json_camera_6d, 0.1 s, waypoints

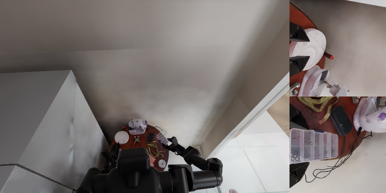R 210 462 1357, -48 -5 88, 78 -48 39, 67. L -268 462 1283, 7 -45 89, 91 -33 -24, 30. Camera 1346, -2 -66 -75
{"right": {"position": [0.210, 0.462, 1.357], "rotation": [-0.401, -0.875, -0.271, 0.783, -0.481, 0.394], "gripper": 0.067}, "left": {"position": [-0.268, 0.462, 1.283], "rotation": [-0.402, -0.830, -0.387, 0.913, -0.330, -0.240], "gripper": 0.030}}

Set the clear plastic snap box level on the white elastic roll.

{"right": {"position": [0.205, 0.444, 1.331], "rotation": [-0.402, -0.875, -0.271, 0.782, -0.482, 0.396], "gripper": 0.026}, "left": {"position": [-0.268, 0.462, 1.284], "rotation": [-0.403, -0.829, -0.387, 0.912, -0.331, -0.241], "gripper": 0.032}}
